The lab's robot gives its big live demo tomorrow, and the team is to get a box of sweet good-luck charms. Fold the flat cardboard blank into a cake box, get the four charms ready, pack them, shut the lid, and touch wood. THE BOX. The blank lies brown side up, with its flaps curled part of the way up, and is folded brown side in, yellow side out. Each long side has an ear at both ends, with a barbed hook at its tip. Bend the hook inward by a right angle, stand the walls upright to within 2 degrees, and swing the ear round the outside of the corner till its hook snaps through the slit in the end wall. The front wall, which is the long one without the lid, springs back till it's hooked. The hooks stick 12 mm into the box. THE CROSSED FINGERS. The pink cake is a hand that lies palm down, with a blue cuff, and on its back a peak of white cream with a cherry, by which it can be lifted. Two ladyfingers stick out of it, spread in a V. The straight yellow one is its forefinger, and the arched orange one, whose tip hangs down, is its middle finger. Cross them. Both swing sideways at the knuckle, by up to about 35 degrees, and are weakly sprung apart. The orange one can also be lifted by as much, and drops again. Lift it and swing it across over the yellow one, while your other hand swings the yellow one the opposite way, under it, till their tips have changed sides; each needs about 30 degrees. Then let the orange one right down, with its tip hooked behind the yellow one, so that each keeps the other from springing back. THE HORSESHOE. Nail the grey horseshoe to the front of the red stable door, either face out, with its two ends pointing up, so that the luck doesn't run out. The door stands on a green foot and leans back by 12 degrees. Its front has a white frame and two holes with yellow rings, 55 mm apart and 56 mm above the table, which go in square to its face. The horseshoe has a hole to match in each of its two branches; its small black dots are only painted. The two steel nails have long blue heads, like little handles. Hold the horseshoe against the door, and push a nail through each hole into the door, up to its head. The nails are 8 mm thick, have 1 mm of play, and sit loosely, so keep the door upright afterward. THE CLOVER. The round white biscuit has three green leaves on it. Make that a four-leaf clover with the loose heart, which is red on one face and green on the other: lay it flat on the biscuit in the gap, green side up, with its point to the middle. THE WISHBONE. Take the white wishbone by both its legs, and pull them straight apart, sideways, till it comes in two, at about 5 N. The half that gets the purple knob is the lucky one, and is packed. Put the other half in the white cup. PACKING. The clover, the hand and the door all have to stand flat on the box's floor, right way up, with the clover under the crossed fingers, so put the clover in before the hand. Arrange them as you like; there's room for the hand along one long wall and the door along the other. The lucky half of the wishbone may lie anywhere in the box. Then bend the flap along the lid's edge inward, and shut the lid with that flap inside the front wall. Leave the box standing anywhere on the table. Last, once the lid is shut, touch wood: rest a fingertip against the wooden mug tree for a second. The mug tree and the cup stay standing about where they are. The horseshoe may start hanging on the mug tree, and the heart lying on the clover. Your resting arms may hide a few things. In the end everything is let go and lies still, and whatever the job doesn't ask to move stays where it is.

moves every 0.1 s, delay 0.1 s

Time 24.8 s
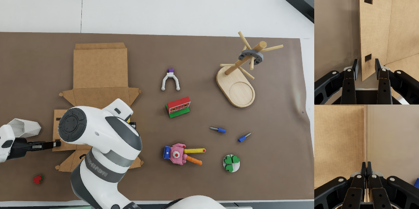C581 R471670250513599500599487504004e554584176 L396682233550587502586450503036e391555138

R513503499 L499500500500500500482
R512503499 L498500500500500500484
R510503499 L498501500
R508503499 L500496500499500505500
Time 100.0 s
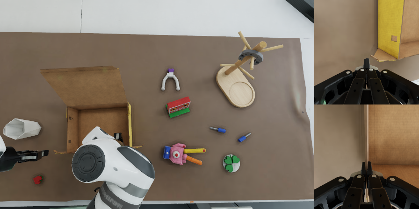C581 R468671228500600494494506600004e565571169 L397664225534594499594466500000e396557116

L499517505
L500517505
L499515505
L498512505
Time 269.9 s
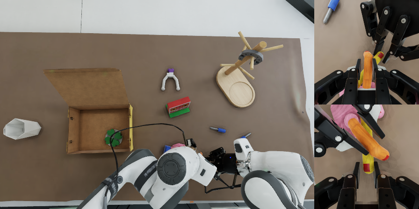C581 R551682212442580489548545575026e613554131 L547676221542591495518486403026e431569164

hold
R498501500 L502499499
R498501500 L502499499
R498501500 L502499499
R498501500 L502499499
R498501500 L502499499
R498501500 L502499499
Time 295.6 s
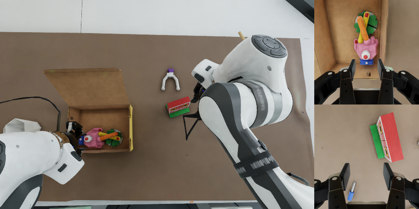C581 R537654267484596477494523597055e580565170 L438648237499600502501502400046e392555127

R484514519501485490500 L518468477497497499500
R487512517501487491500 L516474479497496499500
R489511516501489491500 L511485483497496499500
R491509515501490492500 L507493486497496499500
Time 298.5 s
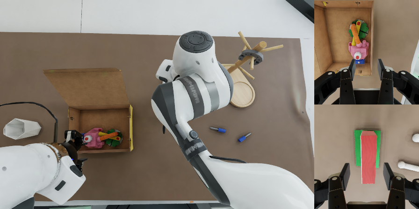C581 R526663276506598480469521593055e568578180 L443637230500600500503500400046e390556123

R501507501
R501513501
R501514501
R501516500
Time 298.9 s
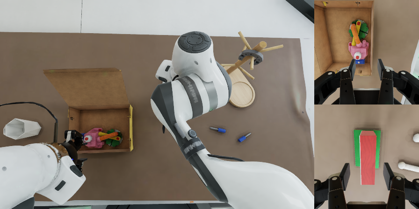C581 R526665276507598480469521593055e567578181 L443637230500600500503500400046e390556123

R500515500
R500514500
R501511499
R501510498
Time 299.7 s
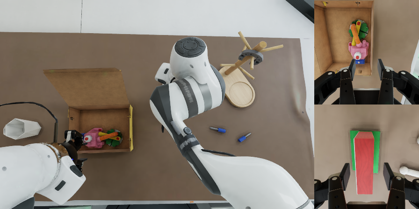C581 R526671276508598479469522592055e566580182 L443637230500600500503500400046e390556123

R501507497
R501504497
R501503498
R501503498
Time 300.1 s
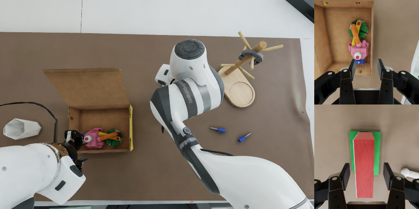C581 R526672276508597479469522592055e566580182 L443637230500600500503500400046e390556123

R501503498
R501503498
R501503498
R502502497
R502499496
R502497496
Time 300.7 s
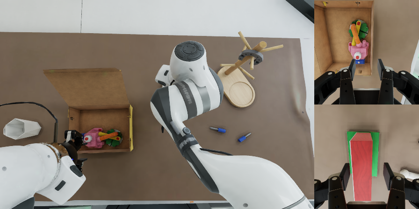C581 R526674276507598480469521593055e566580182 L443637230500600500503500400046e390556123

R501495496
R501494496
R501494497
R501495497
R502495497
R502495497
R501495496
R501496496
R501496496
R501495497
R502495497
R502495497
R501495497
R501495497
R501495497
R501495497
R501495497
R501496497
R501497497
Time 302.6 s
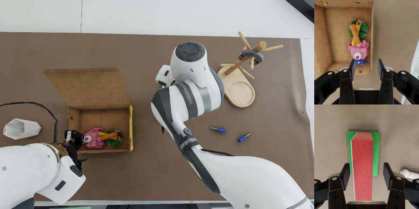C581 R526674276507598480469521593055e567579181 L443637230500600500503500400046e390556123

R501499498
hold
hold
hold
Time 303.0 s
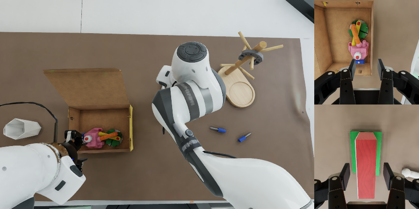C581 R527673275506598480469521593055e567578181 L443637230500600500503500400046e390556123

hold
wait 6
R500500501500501500460
R500500501500501500460
R499500501500501500460
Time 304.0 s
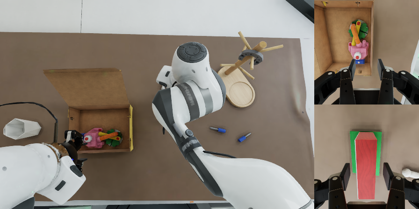C581 R527673275506598480469521593046e567578181 L443637230500600500503500400046e390556123

R499500500500500500462
R499500500500500500472
R499500500500500500472
R499500500500500500472
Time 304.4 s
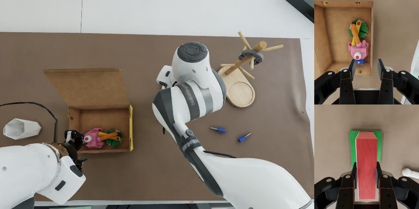C581 R527673275506598480469521593028e567578181 L443637230500600500503500400046e390556123

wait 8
R499493500
R499485500
R498482499500497500490
R497480498500495500490
R497479496500490500490
R497479494499486500490
R497481492499481500490
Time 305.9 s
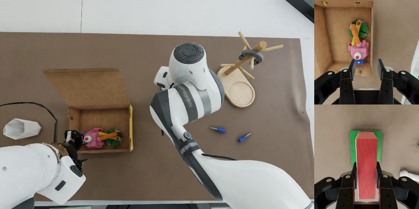C581 R525672275507598481464520591028e567578180 L443637230500600500503500400046e390556123

R496482490499477500490
R496484489499476500490
R496486487499476499490
R497488487499477499490
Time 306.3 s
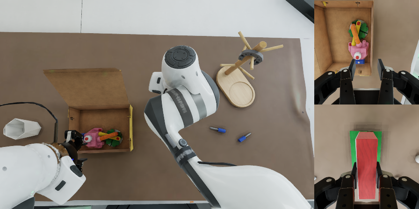C581 R522670273511598484446520582028e567577179 L443637230500600500503500400046e390556123

R498489486499478499490
R499489486499479500490
R500489487499479500490
R500489488499479500490
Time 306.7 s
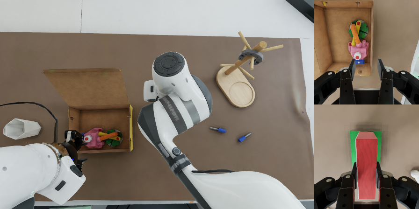C581 R520670271515598485430521568028e567576178 L443637230500600500503500400046e390556123

R499490489500479500490
R499491489500479500490
R498491489501479500490
R499491489500480500490
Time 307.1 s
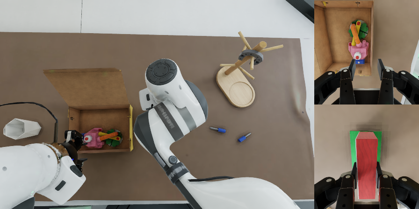C581 R518669268518598488417522552028e567575176 L443637230500600500503500400046e390556123

R499490489500480500490
R500490489500479500490
R500490490501479500490
R500491489501479500490
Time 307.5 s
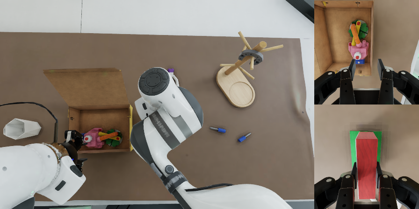C581 R515669266520598492408521532028e567573174 L443637230500600500503500400046e390556123

R500491489500480500490
R499491488500478500490
R499491488500477500490
R501491491501482500490
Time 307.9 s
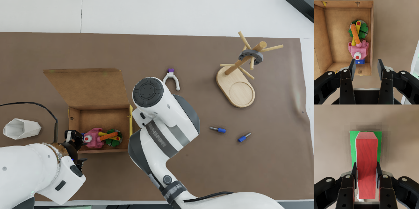C581 R513669263521598496403521515028e568572172 L443637230500600500503500400046e390556123

R502492492501484500490
R503493492501485500490
R504493494500488500490
R505496495500492500490
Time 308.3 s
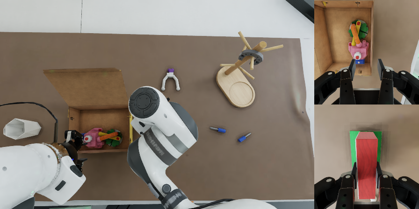C581 R512670261521598499402521500028e568570170 L443637230500600500503500400046e390556123

R506498497501494500490
R507500499501495500490
R507498499501496500490
R507495499
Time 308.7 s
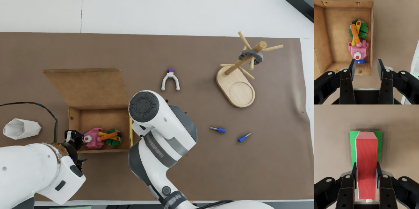C581 R511672261521598500402521495028e569570170 L443637230500600500503500400046e390556123

R506492500
R506490500
R506490500
R506490500
R506490500
R506491500
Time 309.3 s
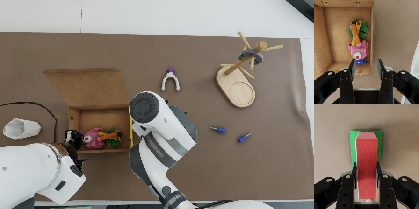C581 R511672260520598500402520494028e569570170 L443637230500600500503500400046e390556123

R506492500
R506494499
R506497500
R505498500
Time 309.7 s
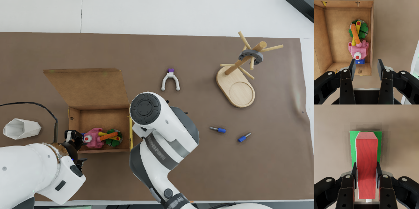C581 R512670260520598501402520493028e569569169 L443637230500600500503500400046e390556123

R505498501
R504498501
R504501501
R503504501
R503505500
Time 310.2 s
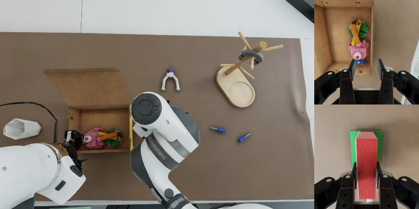C581 R512671260520598501402520493028e570569169 L443637230500600500503500400046e390556123

R502507501
R502508502
R501507502
R501505503
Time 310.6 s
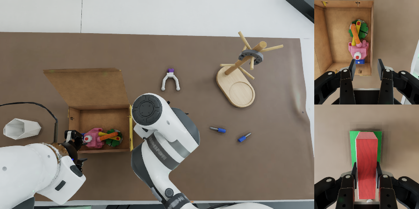C581 R513672260520598501402520493028e570569169 L443637230500600500503500400046e390556123

R501503503
R500502503
R500502503
R500502503
R500502503
R500502503
R500501503
R500501503
R500502502
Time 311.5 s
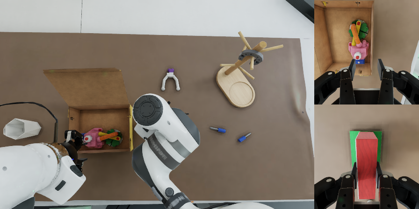C581 R513673260520598501402520493028e570569169 L443637230500600500503500400046e390556123

R499502502
R499502501
R499501501
R499501501500500499527
R499501501500500499527
R499501501500500499527
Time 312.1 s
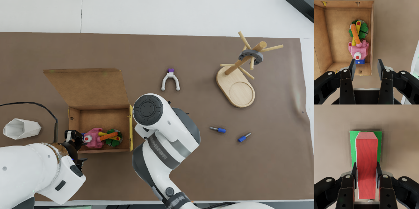C581 R513673260521598501402521493032e570569169 L443637230500600500503500400046e390556123

R498502501500500500519
R498502500499501500507
R498503500
R498503500
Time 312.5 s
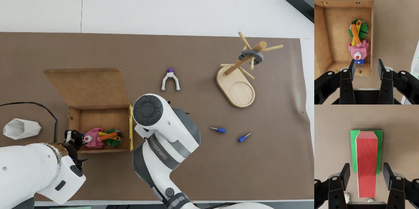C581 R513672260521598502402521493055e570569169 L443637230500600500503500400046e390556123

R498503500
R498503500
R498503500
R498503500
R498503500
R498503500
R498503500
R498502499
R498502499
R495486498
R493470498
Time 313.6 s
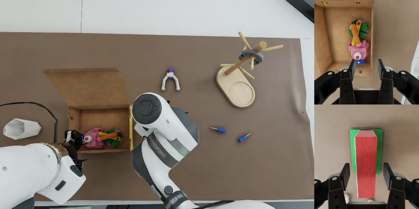C581 R513673261521598501403521493055e569569169 L443637230500600500503500400046e390556123

R493471498
R499470500505501501500
R507471501509501500500
R520474504516502499500
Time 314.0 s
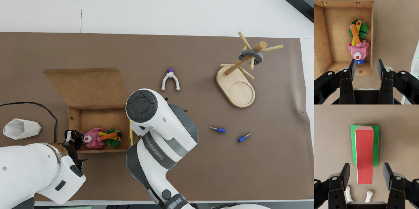C581 R511666262521598502403522493055e569569168 L443637230500600500503500400046e390556123

R531476508523502498500
R539480507527502498500
R543484503528502498500
R543485500528502498533
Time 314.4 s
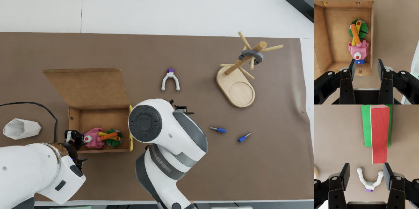C581 R517659269525594522403526501055e573565163 L443637230500600500503500400046e390556123

R542486498528501499533
R540486498528501500532 L511504505499492499509
R539487498527500500519 L523508510499484498509
R538487498526500500506 L534512514498478497508
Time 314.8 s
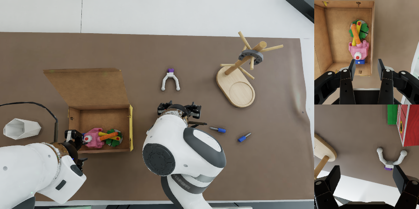C581 R529654274531582548405528513085e580560156 L444638231500600500506500400050e391556124

R536488498526499500500 L542514516496475497500
R535488498526499500500 L544514518496473496500
R534489497525499501500 L544513520495472496500
R534490497525498501500 L543512520496472496500
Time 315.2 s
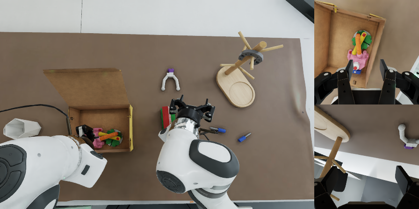C581 R540650279536563569407527524087e585557152 L454642234502600499529499404054e395555131

R535489498524498500500 L543510520496473496500
R537489498524499499500 L543509519496473496500
R537489498525500499500 L544509518496473496500
R536489498525499499500 L544510518496472496500
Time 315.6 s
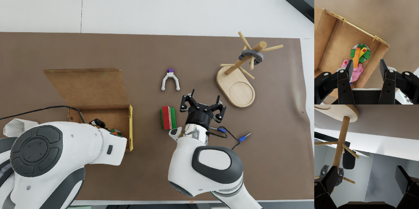C581 R550645284538541583408522532087e588556151 L466647239506600498553495415054e401555140

R535490498525499499500 L544510518496472496500
R535491499524499499500 L544510518495472496500
R535493500524499498500 L544510519495473496500
R534495502524499498500 L545510519496473496500
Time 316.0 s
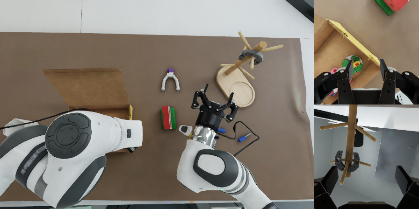C581 R561639287542514590409514540087e588557152 L477651244510600498573491433054e406557148

R533498505524499498500 L546511519496473496500
R532501508522498498500 L547511517496472496500
R530502511520498498500 L547511516496473495500
R526503519513498498500 L548510516496473495500
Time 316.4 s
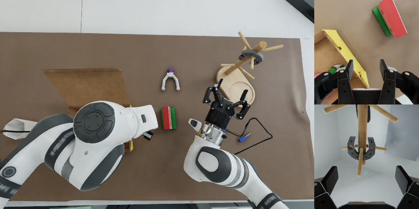C581 R572634290544488589411505545087e585558156 L488655250513599499588488455054e411560156

R522503527506497499500 L548510516495473496500
R518502532502497500500 L545509515495474496500
R515501532500497501500 L541508513496477497500
R511505528498496501500 L536507511497481497500
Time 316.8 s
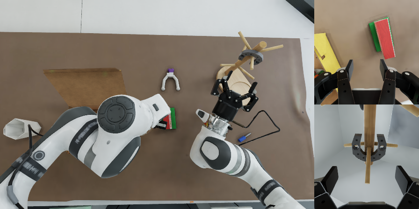C581 R580631297545477587411502546087e582561162 L500659255517599500596483479054e416563163

R506509520497496501500 L527504507498487498500
R502512512496496502500 L522502506498489498500
R499514506496496502500 L519500505498489499500
R498514503496496502500 L518500505498490499500
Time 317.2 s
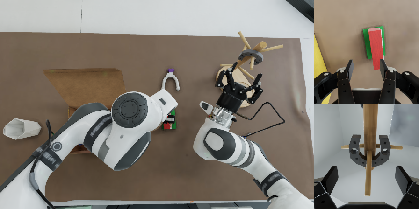C581 R582629303545476586411502546087e582562164 L506661257519598500598481492054e419566168

R499514501496496501500 L518500504499491499500
R499514501496496501500 L518501504499492499500
R499514501496496501500 L517501504499492499500
R499514501496496501500 L516501504499492500500
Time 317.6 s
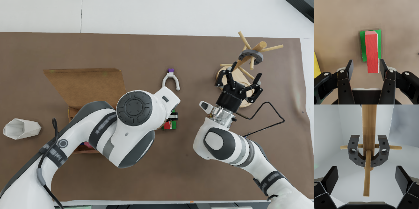C581 R582629303545476586411502546087e582562165 L509662259520598501598480500054e421567169

R499514501496496501500 L514501503499493500500
R499514501496496501500 L512500503499494500500
R501512500497497501500 L509499502500496500500
R501508498 L507498501500497500500
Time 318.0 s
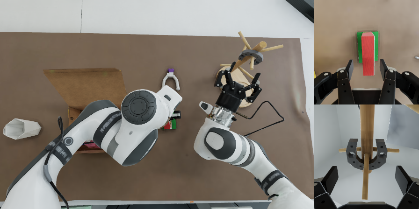C581 R582631304543478588410502544087e582562165 L512663259521598501598479504054e422568170

R500505497 L506498500
R498503496 L506498500
R498503496 L506498499
R499502496 L506498499
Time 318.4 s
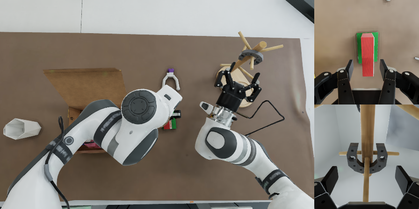C581 R582632304543479588410503544087e582562165 L512663260521598501598479505054e422568171

R499502496 L506498499
R499502496 L506498499
R499502496 L506498499
R499502496 L506498499
R500502496 L505499500
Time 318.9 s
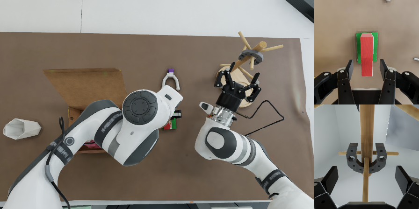C581 R582632304542479588410502544087e582562165 L512662259521598502598479506054e423568170

R501501497 L502500500
R501500497
R501498498
R500498498
